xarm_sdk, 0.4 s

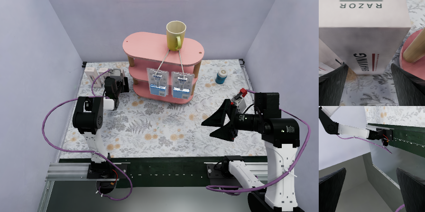R 91 -154 346, 34 80 -50, -13 -49 -86, 85. L 522 279 66, 96 -5 -29, -6 -100 0, 73. Camera -172 16 949, 51 2 -86, 0 -100 -2
right.set_servo_cartesian([90.5, -154.1, 345.6, -120.0, -3.3, -21.1])
right.set_gripper_position(794)
left.set_servo_cartesian([522.2, 279.3, 65.6, -179.2, -73.2, -3.9])
left.set_gripper_position(681)

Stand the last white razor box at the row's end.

right.set_servo_cartesian([90.6, -154.1, 345.8, -120.0, -3.4, -21.2])
right.set_gripper_position(795)
left.set_servo_cartesian([447.0, 282.8, 104.0, -179.4, -72.0, -3.8])
left.set_gripper_position(688)
